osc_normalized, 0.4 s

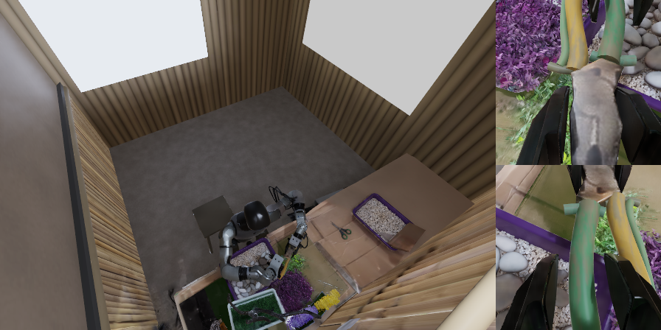R 232 68 121, -32 64 -70, 85 51 8, 33. L 205 146 109, 50 -69 -52, -82 -57 -4, 33. Camera 456 -201 1433, -55 22 -80, 38 93 0

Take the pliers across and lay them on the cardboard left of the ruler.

[0.014, -0.029, 0.046, 0.000, 0.000, 0.000, 0.19, 0.005, 0.003, 0.001, 0.004, 0.002, 0.008, 0.52]
